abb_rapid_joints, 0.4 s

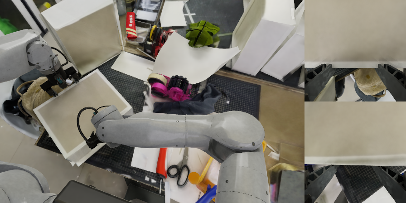R joints -16 -88 -11 -102 132 37 -56, 233 205 79, 6 35 -94, 85 -51 -14, 82. L joints 158 18 -134 -83 -4 -25 -65, 369 441 85, -4 -8 -100, -87 50 0, 83. Camera 103 -37 787, 42 14 -90, 32 -95 0
T_ROB_R: MoveAbsJ [-15.6,-87.9,-10.7,-102.2,131.6,37.2,-56.0], vmax, fine, tool0;
T_ROB_R: g_MoveTo 82.3;
T_ROB_L: MoveAbsJ [158.5,17.5,-134.1,-82.6,-4.2,-25.1,-65.4], vmax, fine, tool0;
T_ROB_L: g_MoveTo 82.6;

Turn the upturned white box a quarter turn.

T_ROB_R: MoveAbsJ [-19.4,-97.7,-11.0,-102.3,138.5,14.2,-72.1], vmax, fine, tool0;
T_ROB_R: g_MoveTo 82.2;
T_ROB_L: MoveAbsJ [161.9,26.9,-135.0,-78.1,-0.1,-38.2,-60.9], vmax, fine, tool0;
